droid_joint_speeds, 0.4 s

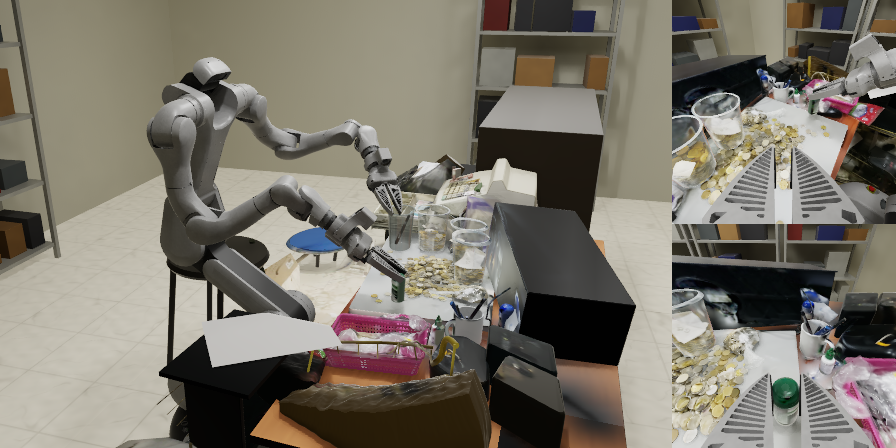R joints -68 3 -12 -122 3 -69 -9, 638 -113 110, 82 9 -57, 11 -99 0, 36. L joints 75 50 -11 -117 -28 43 -52, 538 195 188, 52 -67 -53, -79 -61 -1, 20. Camera 1020 -1665 840, -33 88 -34, 94 35 0

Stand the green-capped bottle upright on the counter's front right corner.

[-0.09, -0.01, -0.02, 0.11, -0.01, 0.21, 0.00, 0.79, 0.00, 0.00, 0.00, -0.01, -0.01, 0.00, 0.01, 0.82]
